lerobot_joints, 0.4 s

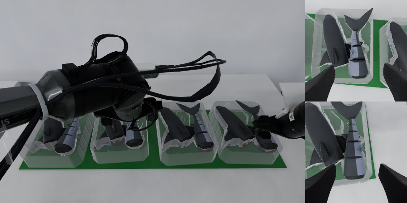R joints 11 78 -44 -21 39 30, 300 -294 111, 43 -17 -89, -15 -98 12, 65. L joints -46 96 -75 24 57 -65, 322 77 146, 46 5 -89, 12 -99 1, 75. Camera 7 26 507, 72 -1 -70, -1 -100 0
{"right_j1.pos": 10.8, "right_j2.pos": 78.1, "right_j3.pos": -44.4, "right_j4.pos": -21.5, "right_j5.pos": 38.6, "right_j6.pos": 30.4, "right_grip.pos": 73, "left_j1.pos": -45.9, "left_j2.pos": 96.2, "left_j3.pos": -75.0, "left_j4.pos": 24.3, "left_j5.pos": 56.9, "left_j6.pos": -64.6, "left_grip.pos": 85}

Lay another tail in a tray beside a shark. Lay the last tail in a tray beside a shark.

{"right_j1.pos": 1.9, "right_j2.pos": 62.3, "right_j3.pos": -44.0, "right_j4.pos": -3.1, "right_j5.pos": 38.9, "right_j6.pos": 4.6, "right_grip.pos": 86, "left_j1.pos": -35.5, "left_j2.pos": 64.2, "left_j3.pos": -48.7, "left_j4.pos": 16.1, "left_j5.pos": 43.0, "left_j6.pos": -28.9, "left_grip.pos": 86}
